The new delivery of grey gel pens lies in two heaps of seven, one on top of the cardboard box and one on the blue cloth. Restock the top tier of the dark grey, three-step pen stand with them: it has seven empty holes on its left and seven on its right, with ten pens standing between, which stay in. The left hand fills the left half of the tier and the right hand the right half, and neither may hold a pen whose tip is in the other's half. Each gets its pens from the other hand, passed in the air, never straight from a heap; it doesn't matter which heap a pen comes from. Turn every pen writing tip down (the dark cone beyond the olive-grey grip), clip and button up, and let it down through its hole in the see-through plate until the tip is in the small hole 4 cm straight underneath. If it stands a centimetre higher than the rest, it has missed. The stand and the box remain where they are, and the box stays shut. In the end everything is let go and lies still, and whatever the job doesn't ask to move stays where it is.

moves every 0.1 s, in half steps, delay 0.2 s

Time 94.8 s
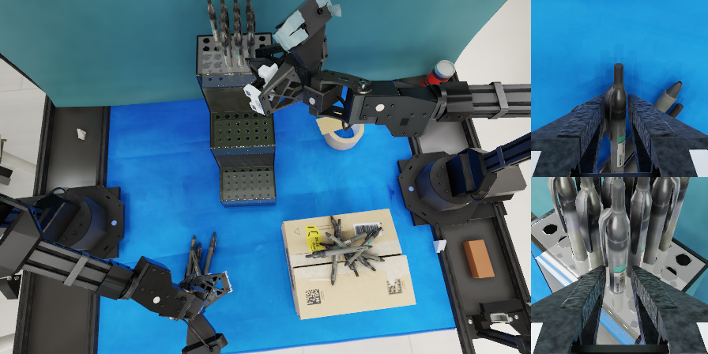C573 R493604335430533564568500574017 L461692235500600501406500465013

L502500502500500500489
L502500502500500500489
R509498493 L504488502
R516498484 L502478502
R531492461 L506452501498498498490
R537490438 L514426500497496494490
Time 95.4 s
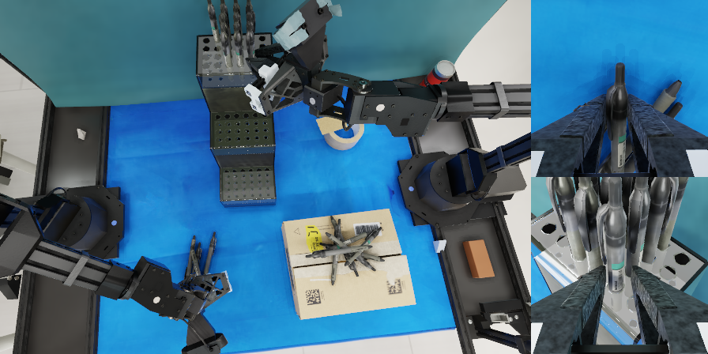C573 R494604335431533564568500573017 L461692235499600502406499465012

R529492425 L536416504492488485490
R517498419500498502500 L555416509488478479490
R509502445 L547436508490480483490
R505504458500500504500 L549440512490478481490
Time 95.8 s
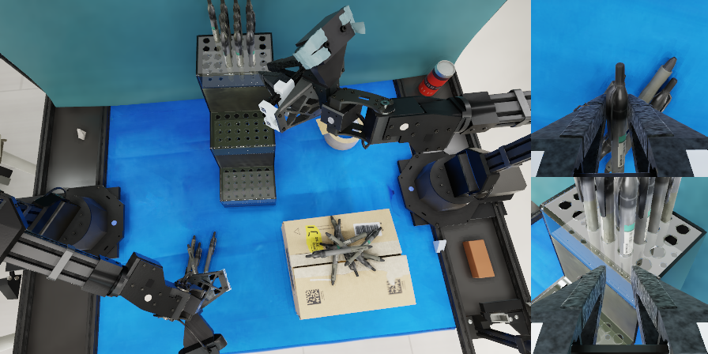C573 R499603327431533564568500573017 L462685236500600501407500464012

R504504468501502506500 L555434512489474477490
R503504470 L555436512489478477490
R502506466502500504500 L556432517489476477490
R502506462501500506500 L558426519489474475490
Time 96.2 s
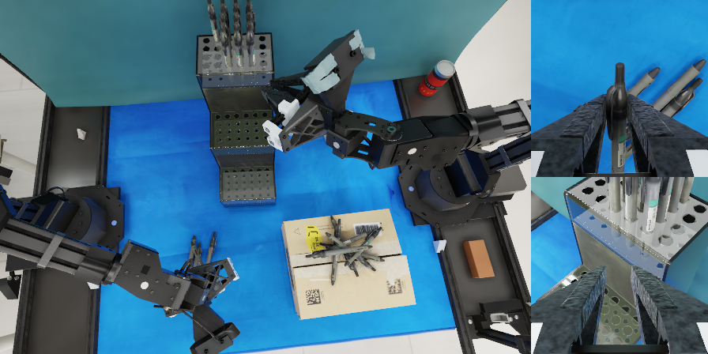C573 R500603318430531564568503573017 L470675239510599496414507449012

R502508466 L552430518489476477490
R500508466502500504500 L550426522489476477490
R500508464503500506500 L553420526487474474490
R500508466503500506500 L548422524489478477490
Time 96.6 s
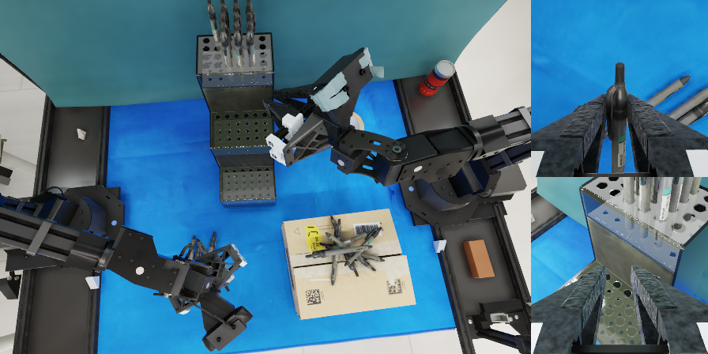C573 R501602313429529564568506573017 L477667242521597493424512437012

R500510466504500504500 L547422526489476475490
R500512464504500504500 L547416528487474474490
R500514466504500504500 L543418527487476474490
R500510464503498506505 L541414531487476474490
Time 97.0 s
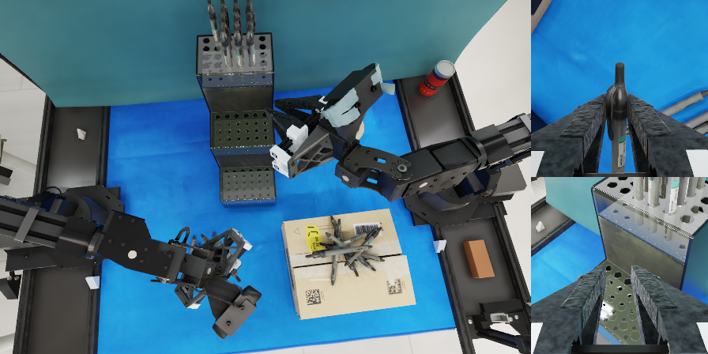C573 R502602308428525565569510572017 L483658247532594492435516426012

R500510464503498506505 L538412535487476474490
R500508464503498506500 L534414532489478475490
R500510464504498504500 L532410536489478473490
R502510464503498506500 L532406538487476472490
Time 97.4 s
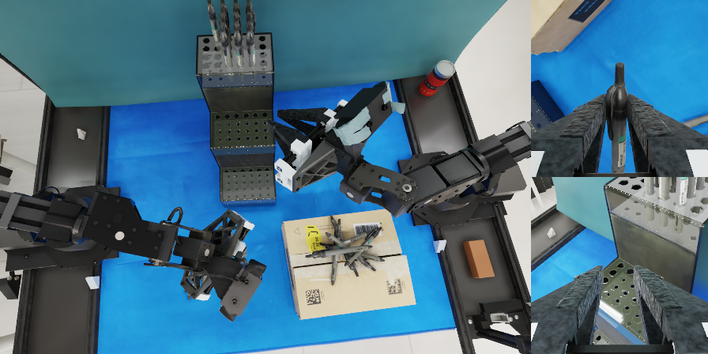C573 R503601303427521565568514572021 L489647253544590492448517416012

R502506466503498506500 L530410536489478475490
R504508466503498506500 L526406539489476473490
R502508464503498508500 L521404541487476472490
R502508464503498506500 L519406541489478473490
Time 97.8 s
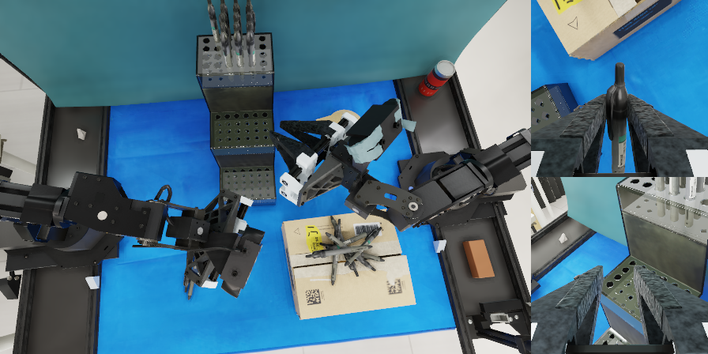C573 R504601298425517564566518573021 L493636259555583493463517409012

R504508464505498507500 L517402542489478473490
R504506466505498507500 L513400542489478473490
R504506466503496506500 L513400542489478471490
R504506466503496508500 L509400543489480471490
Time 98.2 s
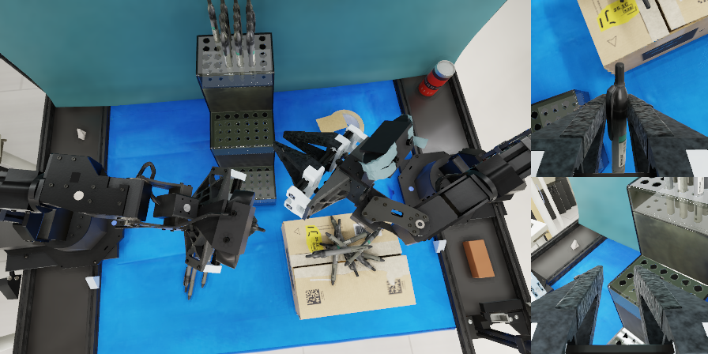C573 R505600294424512564565523573021 L495624266565576496477514404012

R504506466503496508500 L505398545489480471490
R504504468503498508500 L501398544489478471490
R504506466503496506505 L497398544489478471490
R506506468503496506505 L495398544489480471490
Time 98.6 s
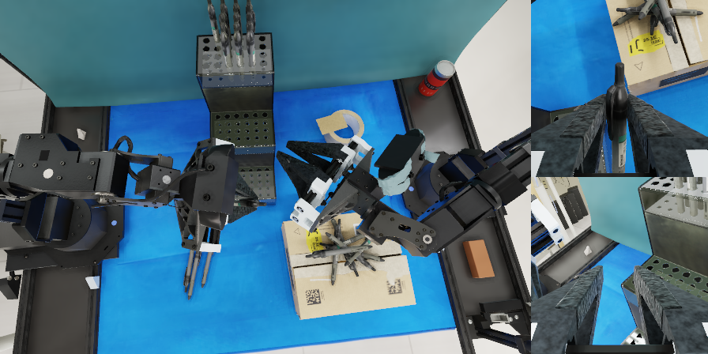C573 R506599290422508563562527574021 L495613273573568500490511401012

R506506466503496506500 L493398543489482471490
R508504465505496509500 L511408540491484475490
R509504459503496512500 L530416534493486477490
R509502457503494512500 L556438521496492485490
